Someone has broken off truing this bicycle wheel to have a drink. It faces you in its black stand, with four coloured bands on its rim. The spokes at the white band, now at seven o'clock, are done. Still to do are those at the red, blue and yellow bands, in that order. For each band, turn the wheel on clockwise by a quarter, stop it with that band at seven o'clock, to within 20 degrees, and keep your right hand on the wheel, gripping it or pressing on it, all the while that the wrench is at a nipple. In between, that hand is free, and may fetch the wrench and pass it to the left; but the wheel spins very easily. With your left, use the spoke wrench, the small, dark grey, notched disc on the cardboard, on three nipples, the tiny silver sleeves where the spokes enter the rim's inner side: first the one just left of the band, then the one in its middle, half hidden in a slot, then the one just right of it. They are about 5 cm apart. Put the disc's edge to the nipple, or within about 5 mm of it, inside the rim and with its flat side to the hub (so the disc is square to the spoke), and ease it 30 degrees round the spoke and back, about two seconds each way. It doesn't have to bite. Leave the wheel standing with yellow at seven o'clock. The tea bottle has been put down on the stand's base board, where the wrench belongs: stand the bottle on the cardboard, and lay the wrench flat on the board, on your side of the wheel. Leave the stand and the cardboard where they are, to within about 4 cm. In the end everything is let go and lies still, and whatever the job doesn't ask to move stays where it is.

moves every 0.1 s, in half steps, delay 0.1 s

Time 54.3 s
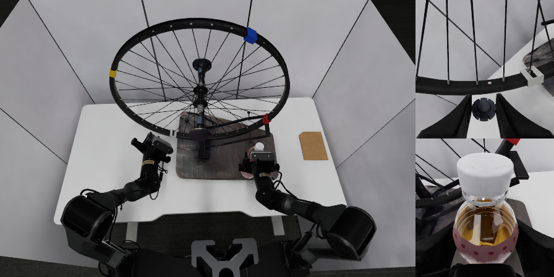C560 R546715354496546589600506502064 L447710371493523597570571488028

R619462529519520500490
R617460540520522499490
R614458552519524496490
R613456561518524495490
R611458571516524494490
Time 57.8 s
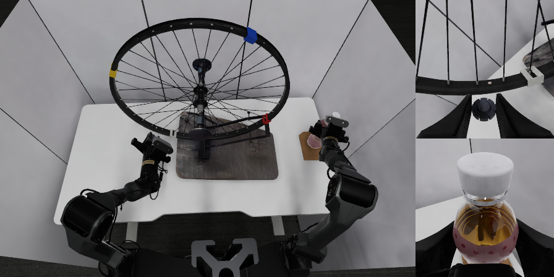C560 R622716389531543585594502465064 L447710371493523597570571488028

R499538497
R499548497
R499552494
R499542494
R499532494
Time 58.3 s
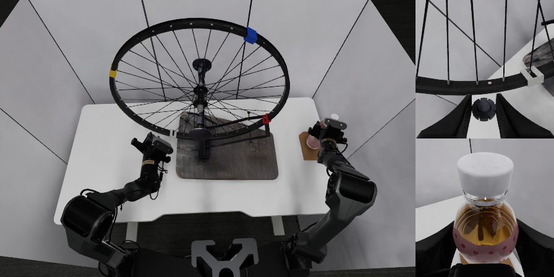C560 R623720389531542585594502465064 L447710371493523597570571488028

R499524494
R499520494
R499520494
R497520493
R497520493
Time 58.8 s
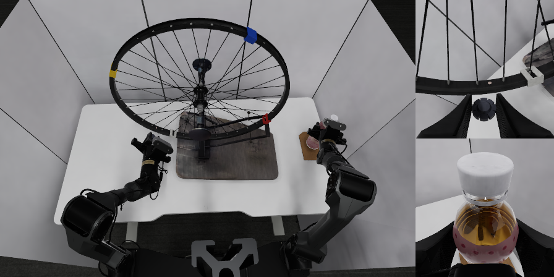C560 R623721389531541586594502465064 L447710371493523597570571488028

R498518496
R499512497
R499506497
R498506499
R498506499
R498506499
R500506500
R498506499
R498504499
R500504500
R500504500
R498504499
R498504499
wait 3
R500504500498500499536
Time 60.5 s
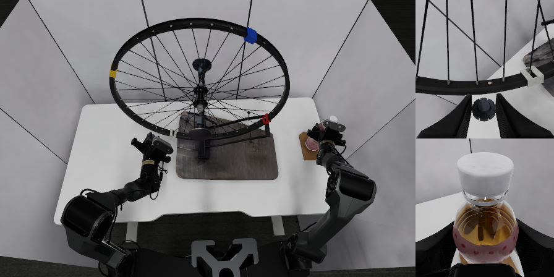C560 R622722389531542585594502465064 L447710371493523597570571488028

R500504500498500499536
R501504498497500501529
R499512494494500501509
R496514495494500501500
R496514495494500501500
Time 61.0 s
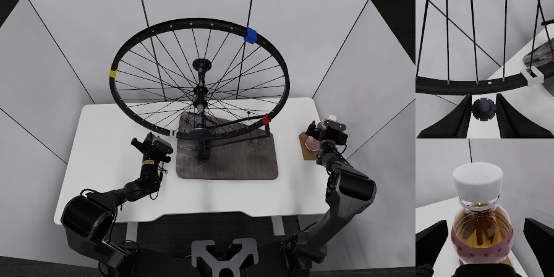C560 R623721390532540586594502465098 L447710371493523597570571488028

R499514494494500501500
R494508487
R491502480
R482486462
R476474449498498499500
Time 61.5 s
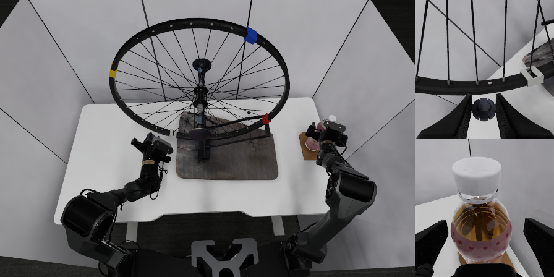C560 R622721387532542585593502464098 L447710371493523597570571488028

R460448444500492493500
R447430445503486488500
R432404458505478477489
R419390471508472469489
R409380479509466463487
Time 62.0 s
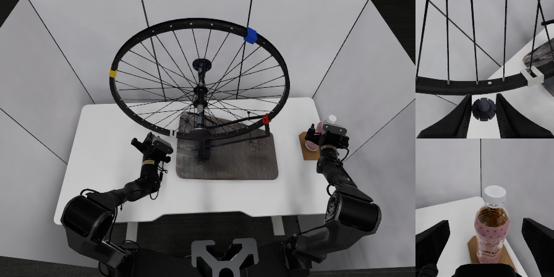C560 R613705378528536589596496472091 L447710371493523597570571488028

R405380482509464460491
R400382481510464459488
R398378482511464457491
R397374483516464456487
R395374482516464456491
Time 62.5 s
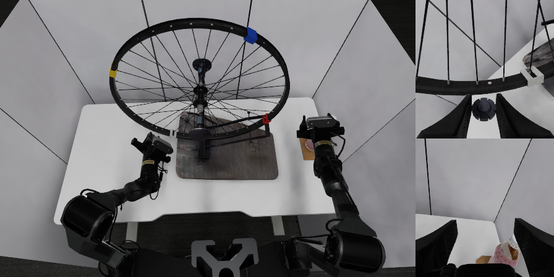C560 R593680374512522597596471495070 L447710371493523597570571488028

R394376484519466455487
R393378481521466456491
R393378481524468456488
R394376480524468459491
R393376481525470457489
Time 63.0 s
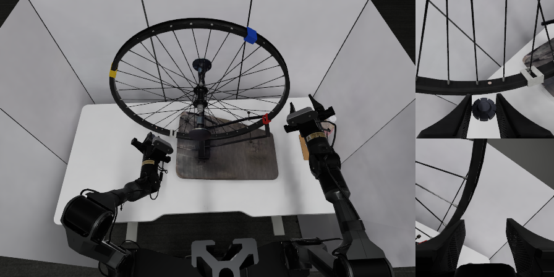C560 R568651371488506599579441513048 L447710371493523597570571488028

R393376481527472458493
R392378483530474457494
R391382489530476457500
R390390498530478457500
R387394501530480457500
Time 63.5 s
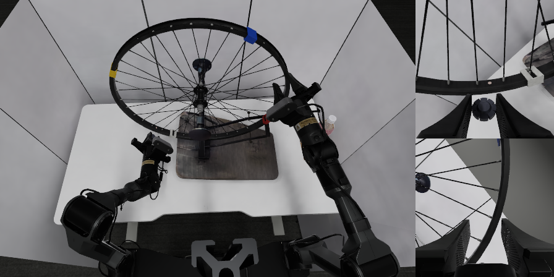C560 R545623367467490594556418511039 L447710371493523597570571488028

R383398508533484457500
R380402513534486458500
R387418517531490463500
R394430520530494465500
R420456520522496474500
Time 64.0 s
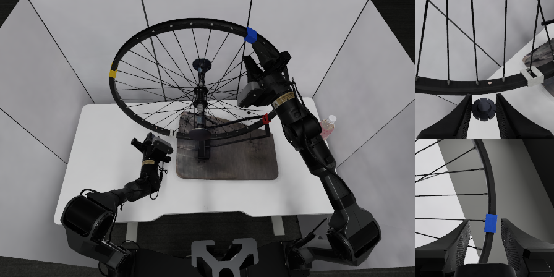C560 R521602370453479586530405493039 L447710371493523597570571488028

R443474518516498479500
R468490513508500488500
R483498508
R492502505
R495504504
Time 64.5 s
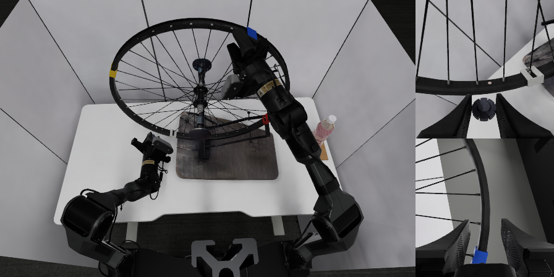C560 R514598371450478584521403487039 L447710371493523597570571488028

R497504505
R497504505
R497504505
R496502502
hold
hold
